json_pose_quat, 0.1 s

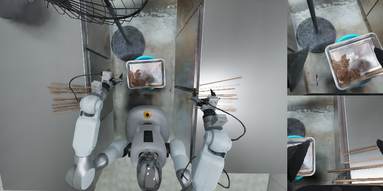R 469 -311 909, 72 -6 -69, -3 -100 6, 92. L 578 219 810, 59 -23 -77, -28 -96 8, 92. Camera 530 20 1600, -14 2 -99, 0 -100 -2
{"right": {"position": [0.469, -0.311, 0.909], "rotation": [0.032, 0.920, -0.003, 0.392], "gripper": 0.092}, "left": {"position": [0.578, 0.219, 0.810], "rotation": [0.084, 0.933, -0.118, 0.329], "gripper": 0.092}}

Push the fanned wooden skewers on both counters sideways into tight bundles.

{"right": {"position": [0.447, -0.333, 0.909], "rotation": [0.021, 0.919, -0.023, 0.393]}, "left": {"position": [0.540, 0.238, 0.846], "rotation": [0.084, 0.931, -0.100, 0.339]}}
